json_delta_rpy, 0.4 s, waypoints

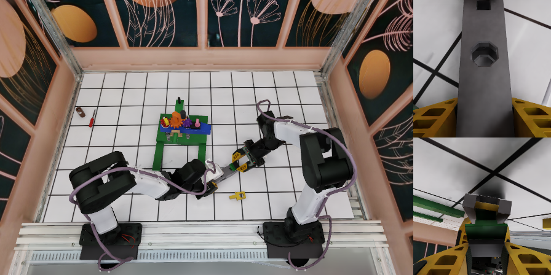R 233 -127 61, -23 69 -69, -86 -48 -19, 25. L 187 -32 14, 33 -61 -72, -87 -49 1, 34. Camera -167 -5 967, 49 -1 -87, -1 -100 1

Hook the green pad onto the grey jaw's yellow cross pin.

{"right": {"position": {"x": -0.1, "y": -1.4, "z": -1.8}, "rotation": {"roll": -2.8, "pitch": 4.1, "yaw": -0.1}, "grip": 0.00}, "left": {"position": {"x": -0.1, "y": 0.1, "z": -0.5}, "rotation": {"roll": 0.1, "pitch": 0.1, "yaw": 0.0}, "grip": 0.00}}
